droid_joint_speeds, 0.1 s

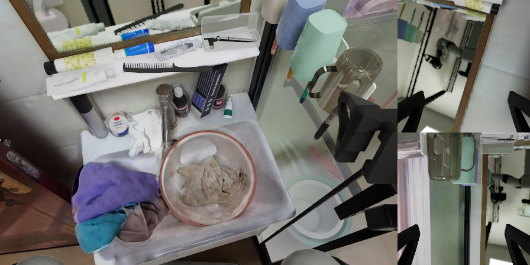R joints 12 70 108 -140 23 -67 -91, 277 -242 697, 93 2 -37, -3 100 -2, 89. L joints 34 73 126 -137 20 -48 -82, 281 251 690, 92 1 -39, -14 95 -29, 89. Camera 90 -44 954, 48 3 -88, 4 -100 -1

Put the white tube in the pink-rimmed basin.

[0.00, 0.00, 0.00, 0.00, 0.00, 0.00, 0.00, 0.01, -0.08, 0.09, -0.20, 0.03, 0.02, 0.19, 0.07, 0.01]
